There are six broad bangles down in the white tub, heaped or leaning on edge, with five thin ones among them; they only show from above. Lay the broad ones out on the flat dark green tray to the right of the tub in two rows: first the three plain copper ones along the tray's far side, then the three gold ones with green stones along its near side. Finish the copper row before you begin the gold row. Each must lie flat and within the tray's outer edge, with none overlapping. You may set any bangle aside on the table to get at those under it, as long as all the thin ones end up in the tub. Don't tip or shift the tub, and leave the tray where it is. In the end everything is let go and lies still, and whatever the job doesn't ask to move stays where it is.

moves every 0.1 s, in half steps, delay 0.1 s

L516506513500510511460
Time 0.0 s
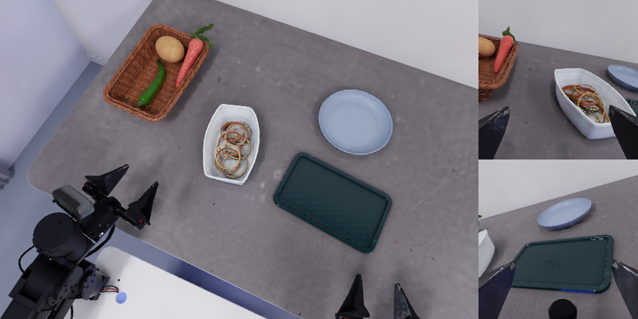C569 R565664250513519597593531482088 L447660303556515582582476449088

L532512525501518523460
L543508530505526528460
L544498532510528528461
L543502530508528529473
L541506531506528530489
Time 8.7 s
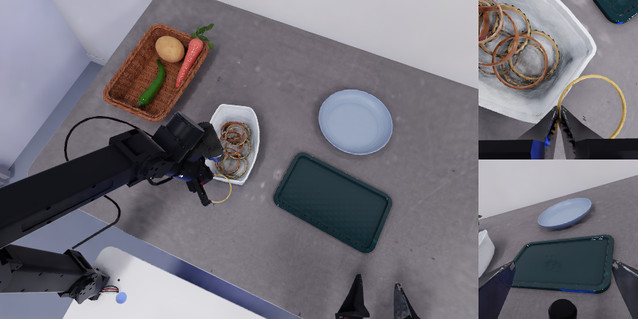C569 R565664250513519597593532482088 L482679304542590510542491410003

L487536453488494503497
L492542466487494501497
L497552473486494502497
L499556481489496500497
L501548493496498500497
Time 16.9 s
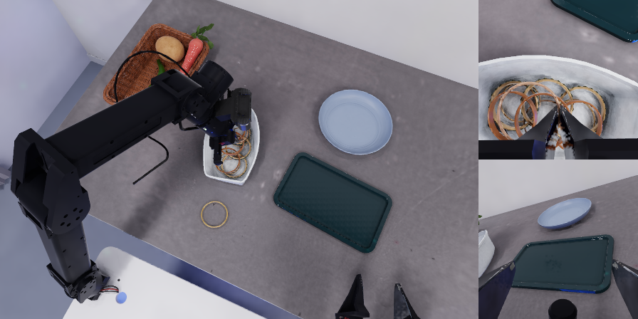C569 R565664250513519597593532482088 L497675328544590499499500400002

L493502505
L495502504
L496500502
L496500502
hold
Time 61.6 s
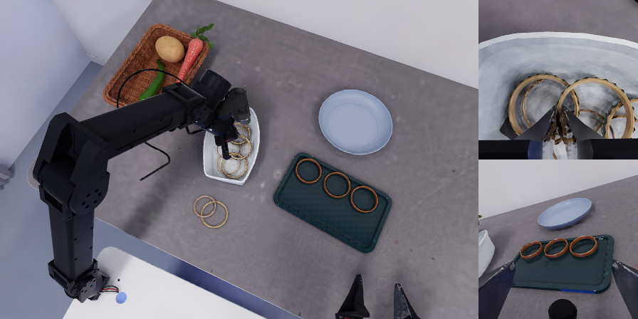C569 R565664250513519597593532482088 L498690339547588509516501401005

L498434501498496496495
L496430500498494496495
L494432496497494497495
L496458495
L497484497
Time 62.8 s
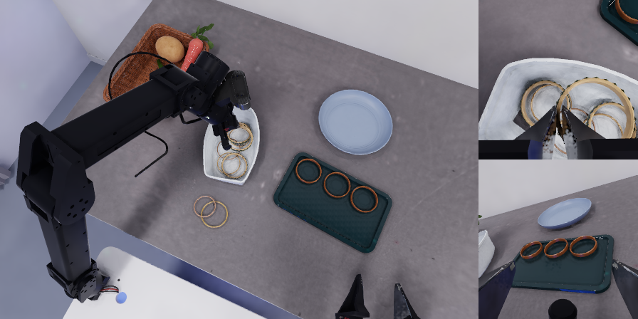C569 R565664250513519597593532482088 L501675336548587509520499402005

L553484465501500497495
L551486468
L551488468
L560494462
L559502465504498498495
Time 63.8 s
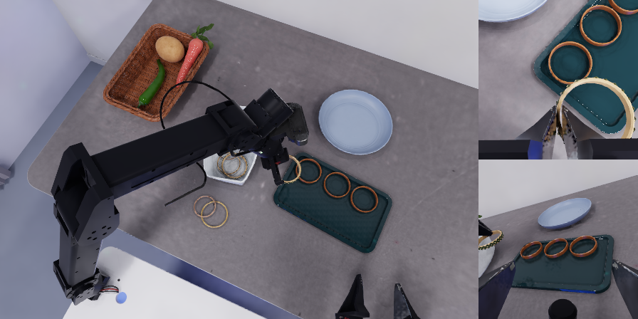C569 R565664250513519597593532482088 L528675315550586508518498402005

L560512466
L555512471
L557514465
L560514466503498497495
L556514468
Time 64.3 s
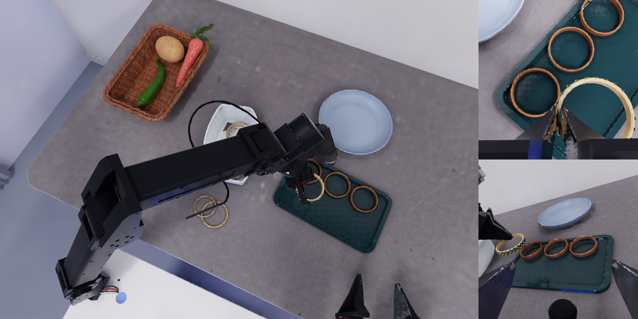C569 R565664250513519597593532482088 L541679306551586507518497402005

L558512467
L561512466
L555514466504498498495
L553518465
L555520466
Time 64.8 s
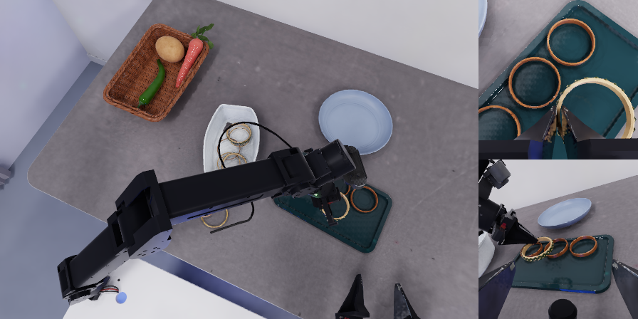C569 R565664250513519597593532482088 L555682296553585507517497402005

L551518468502498499495
L549528467
L550536468502498499495
L531528481
L514530492
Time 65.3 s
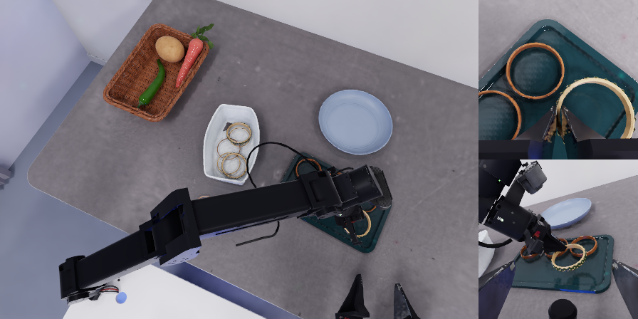C569 R565664250513519597593532482088 L567689287553585506517497401005

L509532501
L508532508505496496495
L505528507
L506510508504498498514
L508500508504498498509
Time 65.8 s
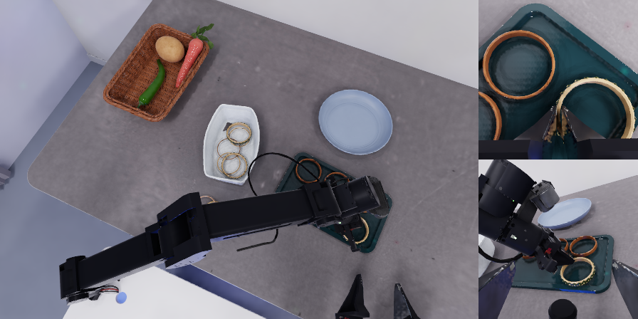C569 R565664250513519597593532482088 L567695287553584506517496402008

L502500506504498498506
L500504504
L500502506
L505496507
L500476504
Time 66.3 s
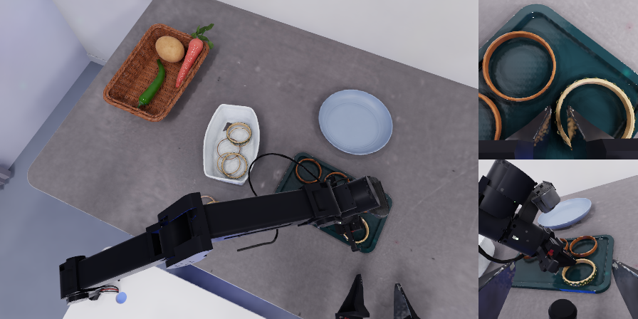C569 R565664250513519597593532482088 L568695287553584507518497402014

L495460504
L478444514501500502500
L462438523499500503500
L447440533498498505500
L442446537497498508500
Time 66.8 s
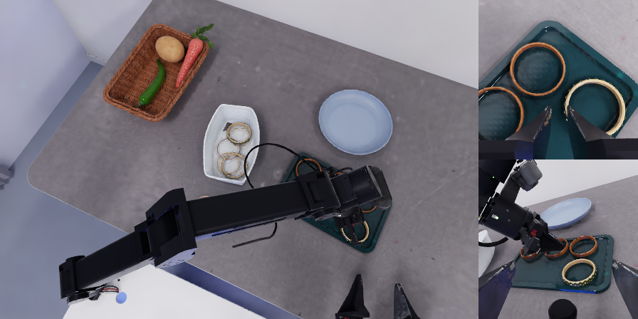C569 R565664250513519597593532482088 L562682291553584509520498402014

L440448534497500508500
L439448530497502508500
L439444530496502506500
L439444530496502506500
L461468516
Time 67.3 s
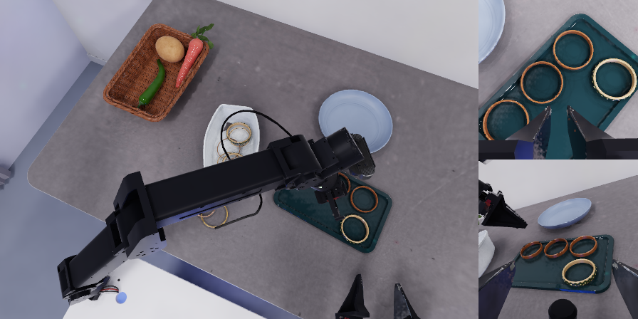C569 R565664250513519597593532482088 L548667301550586508522497403014

L483492501
L496506491
L500506489
L499504492
L500504494
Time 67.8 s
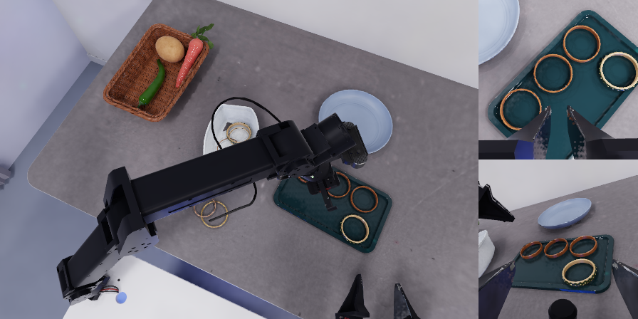C569 R565664250513519597593532482088 L546666302549587508522497403014

L500504494
L499502498
hold
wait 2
L486504512501500502500
L448512546499498509500
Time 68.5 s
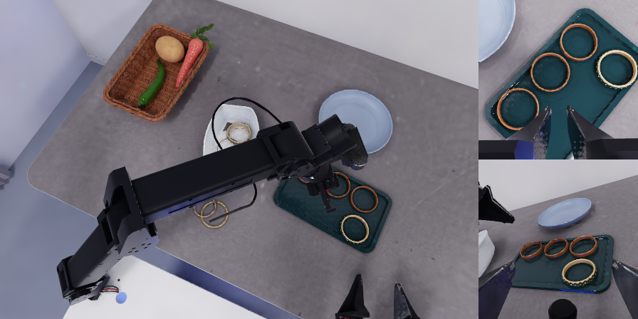C569 R565664250513519597593532482088 L546667301548588507521496402014

L398518584499496513500
L350522613498494516500
L322526609494496518500
L316528584491500515500
L329524552488502512500
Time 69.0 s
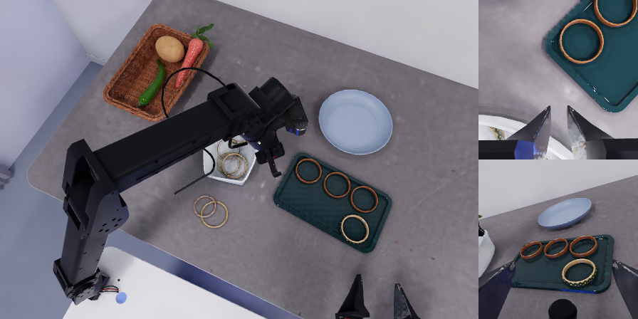C569 R565664250513519597593532482088 L510674324535594504527495404014

L362516527490502506500
L416508507493504503500
L469500498
L496496495
L500494496
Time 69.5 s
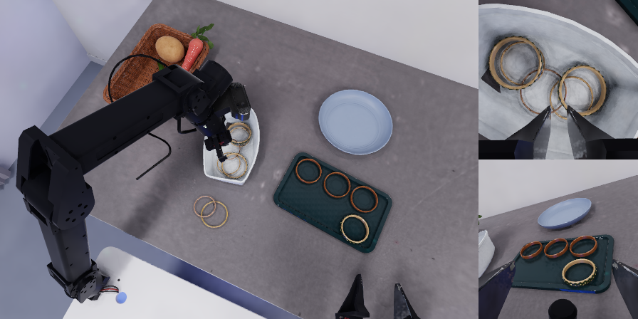C569 R565664250513519597593532482088 L490677328531595499527491404014

L500494496
L500494496
L500496496
hold
hold
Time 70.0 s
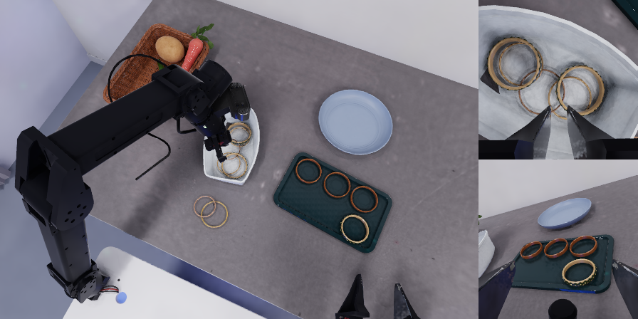C569 R565664250513519597593532482088 L490677328531595499526491404014

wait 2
L506528500
L511550500
L514548503
L513538505
L509532507503498501500
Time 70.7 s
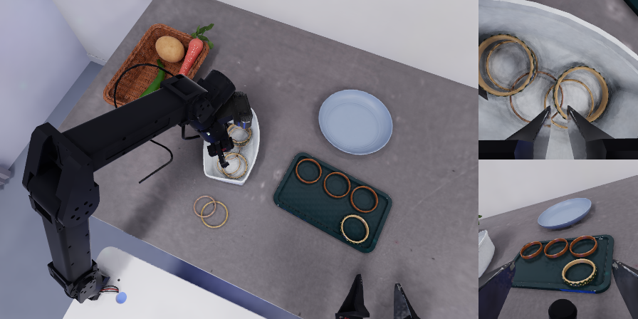C569 R565664250513519597593532482088 L492685327531595498525490404014

L509534505
L504528505
L502518506
L500516506
L500518506
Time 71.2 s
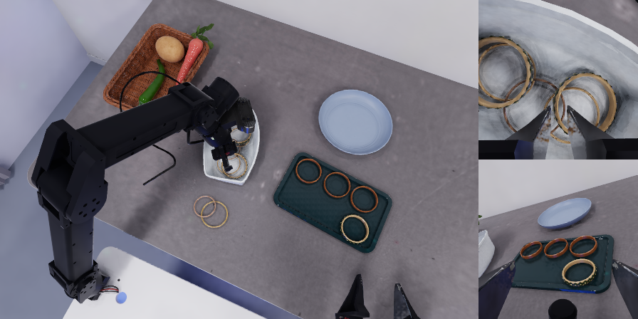C569 R565664250513519597593532482088 L493690327531595498525490404014

L500520504
L500520506
L500518506
L500514504
L500508504
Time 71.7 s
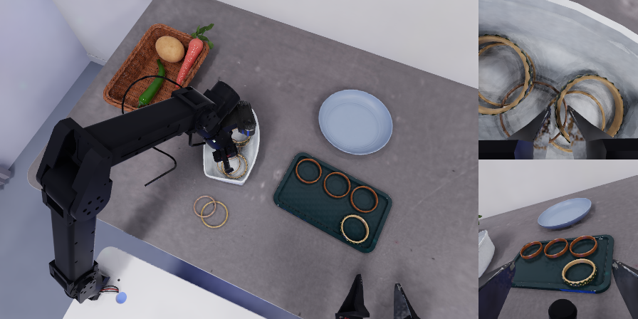C569 R565664250513519597593532482088 L494694327531595498525490404014

L500506504
L498504505
L498504505
L498504505
L498504505
L500502504
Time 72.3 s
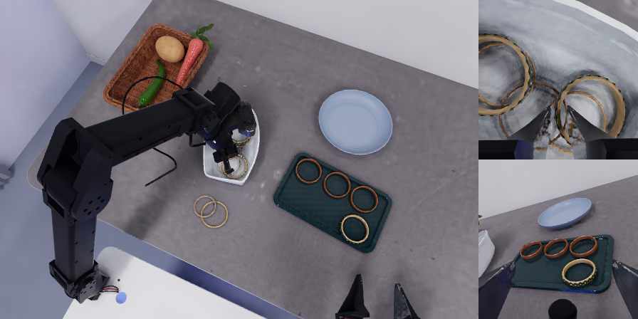C569 R565664250513519597593532482088 L494694327531595499525490404014

hold
hold
hold
hold
L500500500500500500486
L500500500500500500486
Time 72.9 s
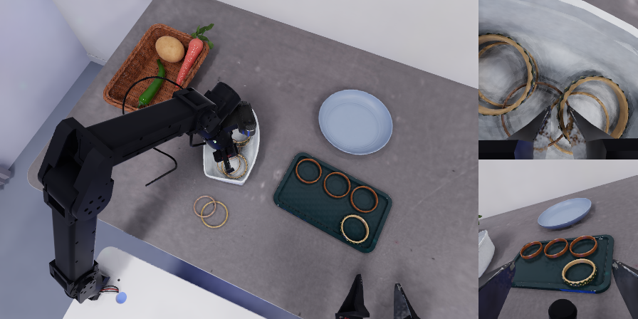C569 R565664250513519597593532482088 L494694328530595499526491404005

L500500500500500500495
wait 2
L500486500
L500470500
L499444503492496497496
L498426505487492495496
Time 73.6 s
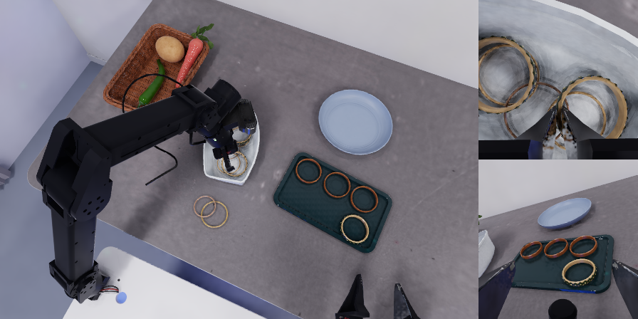C569 R565664250513519597593532482088 L494689328530595499526491404005

L497422503482490492496
L493424503480490493496
L496456495485494495496
L495488489490498498496
L495502489
